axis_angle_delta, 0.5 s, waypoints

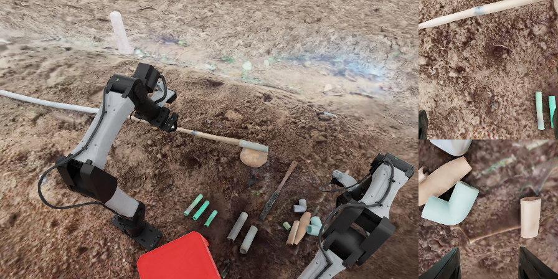R 404 -339 489, -9 16 -98, 83 -53 -16, 47. L 278 313 670, 45 1 -89, 2 -100 -1, 98. Camera -143 -142 1254, 56 35 -75, 53 -85 0

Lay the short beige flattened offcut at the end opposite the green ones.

right position: 3.4 -4.6 -1.0; rotation: 0.10 -0.64 0.76 9.5; gripper: 4.9
left position: 0.0 0.0 0.0; rotation: -0.71 -0.64 -0.29 0.1; gripper: 9.8
